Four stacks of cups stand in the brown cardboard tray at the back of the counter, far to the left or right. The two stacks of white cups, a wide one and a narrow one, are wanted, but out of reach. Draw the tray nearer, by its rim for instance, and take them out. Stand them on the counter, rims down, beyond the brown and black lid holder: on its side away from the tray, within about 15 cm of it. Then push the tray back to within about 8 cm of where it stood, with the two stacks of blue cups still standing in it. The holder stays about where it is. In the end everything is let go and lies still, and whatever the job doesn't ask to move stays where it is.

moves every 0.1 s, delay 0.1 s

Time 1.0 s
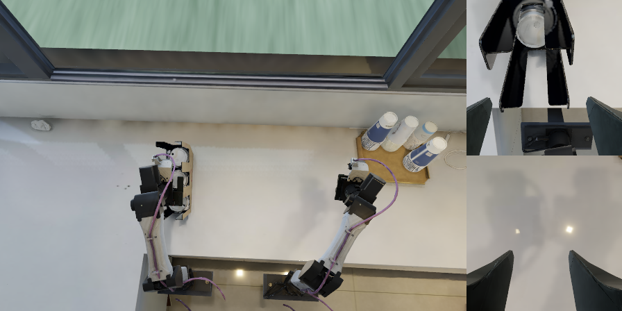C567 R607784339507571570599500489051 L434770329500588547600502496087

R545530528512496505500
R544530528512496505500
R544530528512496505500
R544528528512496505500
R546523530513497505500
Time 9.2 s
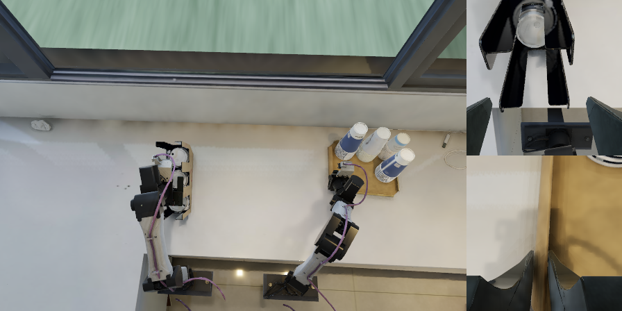C567 R606834368500549587599509495013 L434770329500588547600502496087

R439482486503492501490
R440483485503492501490
R442482485504492501490
R443482485504492501490
R443481485504492501490
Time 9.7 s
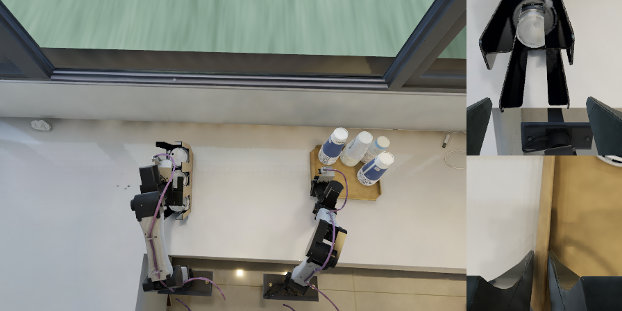C567 R584834361495550587600509500013 L434770329500588547600502496087

R443481484504493501490
R444481484504493501490
R446481483505493501490
R448481483505493501490
R449481483505494501490
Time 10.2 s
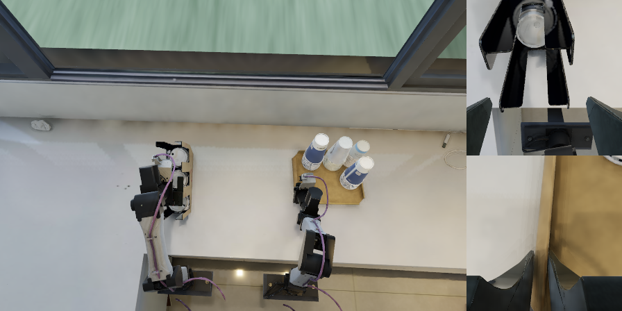C567 R563834353490551586599509506013 L434770329500588547600502496087

R449481483505494501490
R450481483505494501490
R452480483506495501490
R452480483506495501490
R454480483506496501490
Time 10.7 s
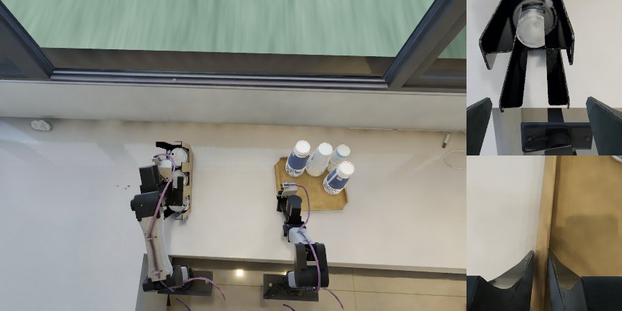C567 R543834345485551584599509512013 L434770329500588547600502496087

R455480483506496501490
R456480483506497501490
R457480482506497501490
R457480482506498501490
R458479482506498502490
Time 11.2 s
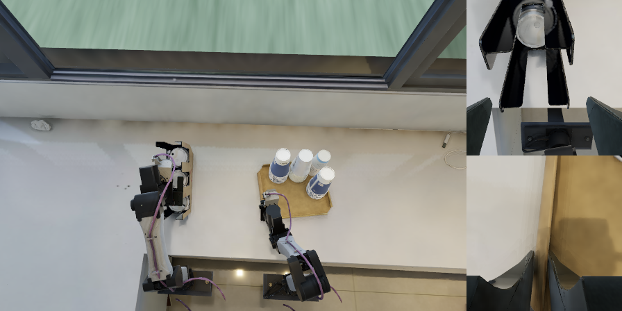C567 R524834335480552583598508519013 L434770329500588547600502496087

R459480482506499502490
R460480482507499502490
R461480482507500503490
R462481482506500503490
R462482483506501503490
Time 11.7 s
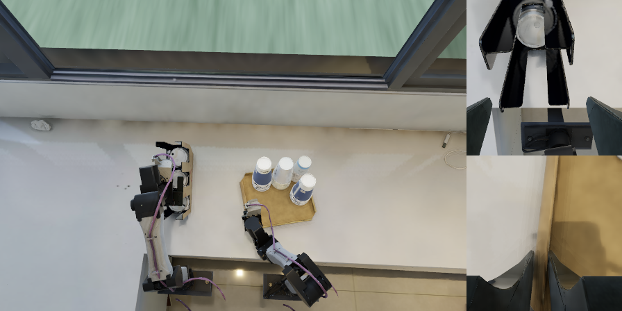C567 R506834324474552582596508525013 L434770328500588547600502496087

R461485485506502503490
R458487485505501503490
R459490487504501503490
R460493486504500503490
R465495487503500503490
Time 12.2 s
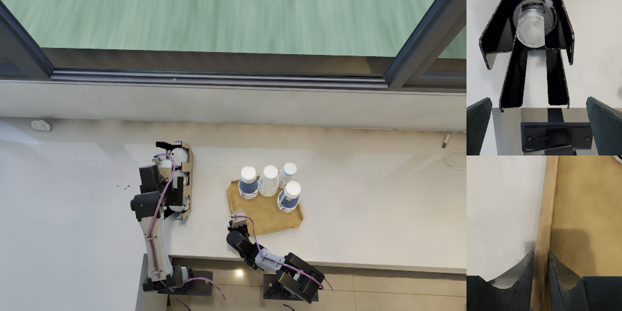C567 R491834316474548584596506527013 L434770328500588547600502496087

R469497487502499503490
R475497489
R478498490
R482498492498497502490
R485498494498497502490
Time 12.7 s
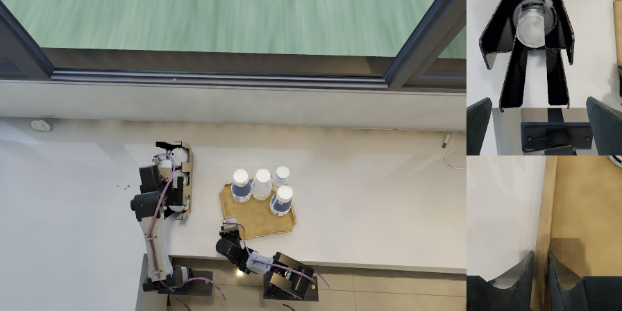C567 R485834313475545586597506525013 L434770328500588547600502496087

R487498495498496501490
R487498495498496501490
R488498495498496501490
R488498495498496501490
R488498495497496501490
R488498495497496502490
R488498495498496502490
R488498495498496502490
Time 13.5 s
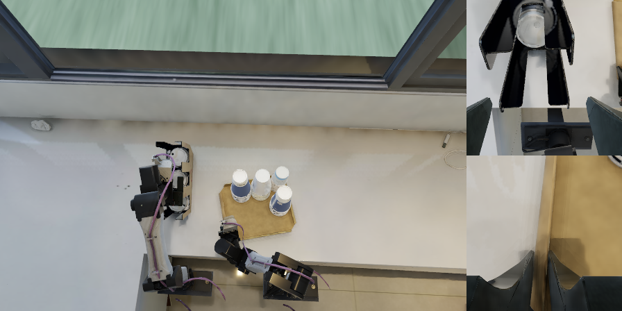C567 R485834313476545586597506524013 L434770328500588547600502496087

R488498495498496502490
R488498495498496502490
R488498495498496502490
R488498495498496502490
R488498495498496502490
R488498495498496501490
R490498495498496501490
R492498496498496501490
R494498498499497501490
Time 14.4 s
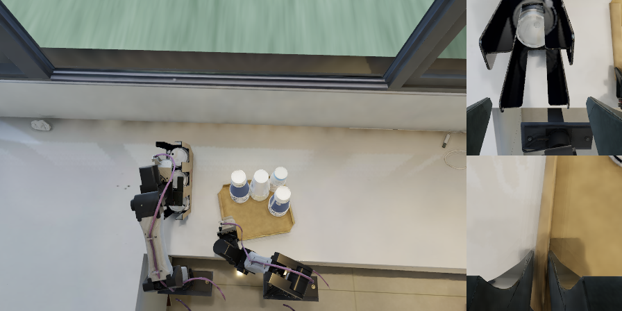C567 R483834313475545586597506525013 L434770328500588547600502496087

R494498498499497501490
R494498498499497501490
R494498498499497501490
R494498498499497501490
R494498498499497501490
R494498498499497501490
R496498498
R497498499
R498498499
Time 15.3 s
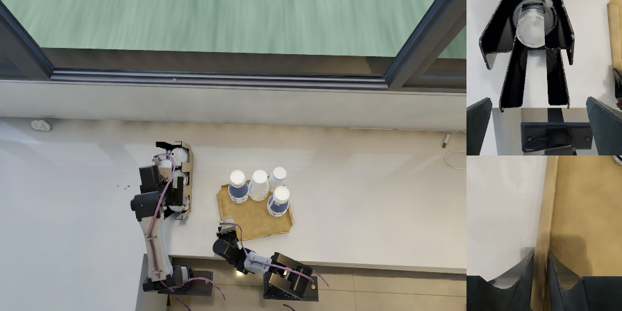C567 R482834312473546585596507526013 L434770328500588547600502496087

R498498499
R499498500
R499498500
R499498500
R499498499
R499498500
R499498500
R499498500
R499498500
R499498500 L509498501502500500491
L517495503504499500491
L534490505509498500494
L547485505513497499500
L556483503515495499500
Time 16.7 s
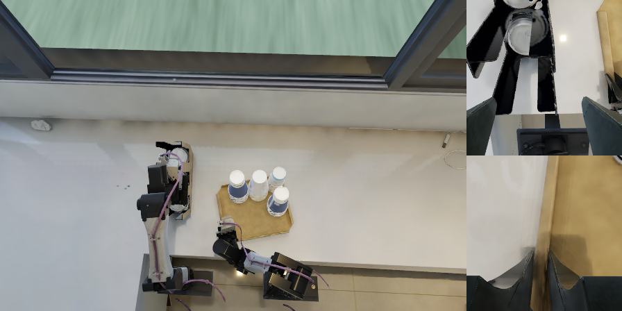C567 R482834312472546584596508527013 L445768331502584554600502492079

L557485503515492499500
L557489505514489499500
L555493507513487499500
L553496509512486499500
L553499511511486500500
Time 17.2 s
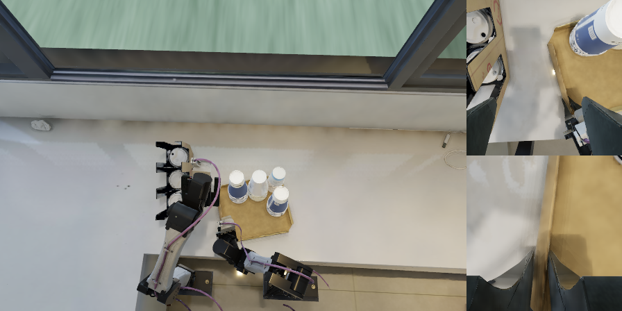C567 R482834312472547584596508528013 L473762331504572569600502492079

L554503514510486500500
L556499516511486499500
L556493516513486498500
L557491515514487498500
L557493514513488498500
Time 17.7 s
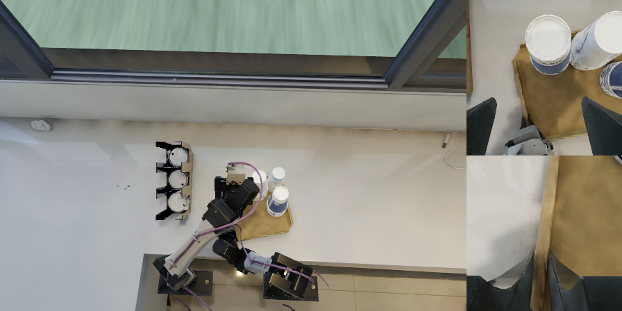C567 R481834312472547584596508528013 L500765334497565576600504500079

L557495514513488498500
L550501518511489498500
L544507522509489498500
L526514527505490498500
L515520529503491498500
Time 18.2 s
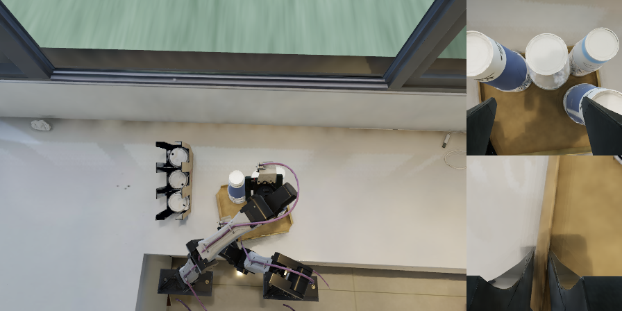C567 R481834312471547584596508528013 L522770340490559580599505509079

L504517523501494498500
L499511521501495497500
L495505515501496498500
L496506508
L498507504
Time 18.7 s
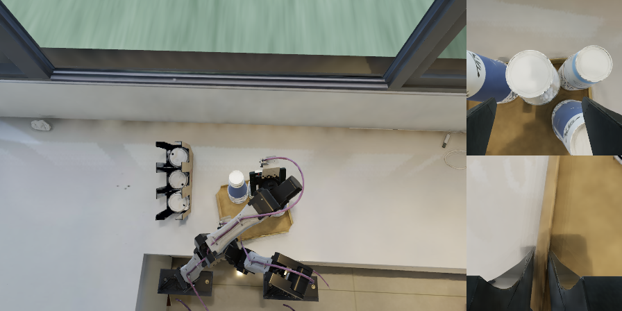C567 R481834312471547584596508528013 L524774346488558580599502514079

L499506503
L499505503
L499505503
L499505503
L499505503
L499505503
L499505503
L499505503
L499504503
L499503503
